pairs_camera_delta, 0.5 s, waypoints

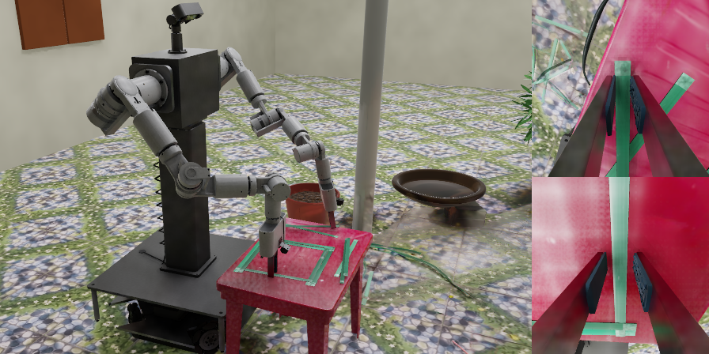R 22 309 1733, 0 94 35, -32 33 -89, 26. L 260 184 2055, 19 92 34, 2 35 -94, 14. Camera 898, 0 -94 -34

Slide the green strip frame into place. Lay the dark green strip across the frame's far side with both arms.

R: position x=+6 y=-151 z=+29 grip=+6 | L: grip=-14
